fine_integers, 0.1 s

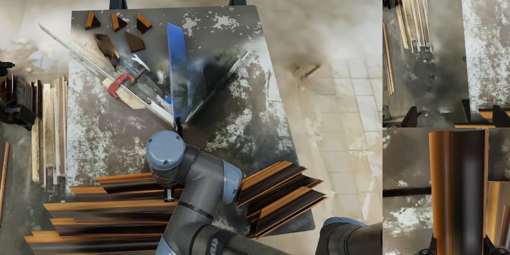R 341 60 85, 0 0 -100, -100 1 0, 52. L 473 435 234, 1 0 -100, -5 -100 0, 88. Camera 171 52 939, 36 -8 -93, -8 -100 5
34135,5959,8543,22095,-22250,8,5151,47265,43548,23397,-31375,799,-85,8760

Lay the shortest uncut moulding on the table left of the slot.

35340,6879,8527,22118,-22247,1,1132,47267,43551,23383,-31377,808,-56,8760
